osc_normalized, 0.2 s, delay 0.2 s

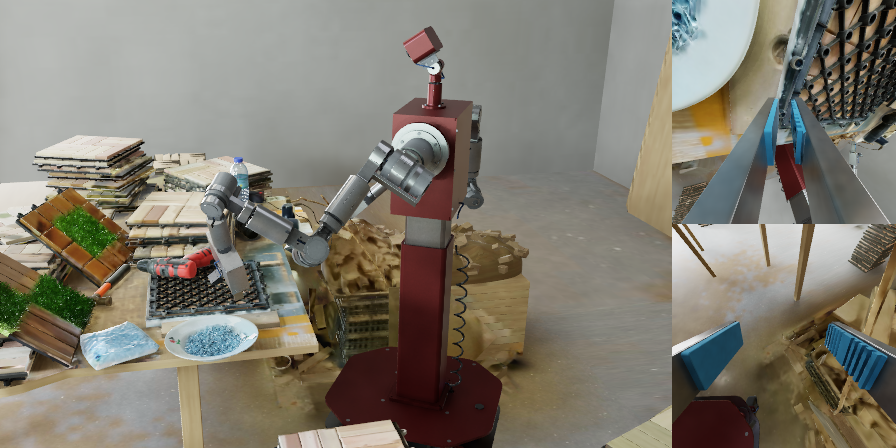R 392 -378 -54, 72 -1 -70, -2 -100 -2, 74. L 341 558 86, 7 -44 -90, 69 -63 36, 11. Base. Camera -433 2031 868, 31 -89 -34, -94 -33 0

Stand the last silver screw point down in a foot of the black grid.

[0.000, 0.000, 0.000, 0.000, 0.000, 0.000, -1.00, -0.061, 0.257, -0.032, 0.203, -0.044, -0.389, 0.73, 0.000, 0.000, 0.000]
